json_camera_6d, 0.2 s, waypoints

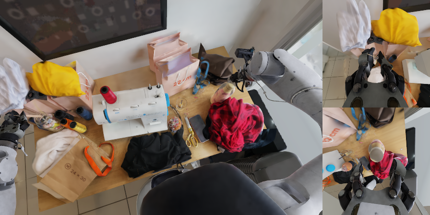R 369 -128 801, 0 7 100, 100 6 0, 80. L -571 29 669, -23 -69 68, 97 -20 13, 9. Camera 1015, 0 -32 -95
{"right": {"position": [0.369, -0.128, 0.801], "rotation": [0.058, -0.996, 0.070, 0.998, 0.058, -0.004], "gripper": 0.080}, "left": {"position": [-0.571, 0.029, 0.669], "rotation": [-0.050, -0.693, -0.719, 0.972, -0.200, 0.126], "gripper": 0.009}}

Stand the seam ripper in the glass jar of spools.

{"right": {"position": [0.369, -0.128, 0.801], "rotation": [0.058, -0.996, 0.070, 0.998, 0.058, -0.004], "gripper": 0.080}, "left": {"position": [-0.604, 0.032, 0.685], "rotation": [-0.094, -0.709, -0.699, 0.965, -0.238, 0.111], "gripper": 0.000}}
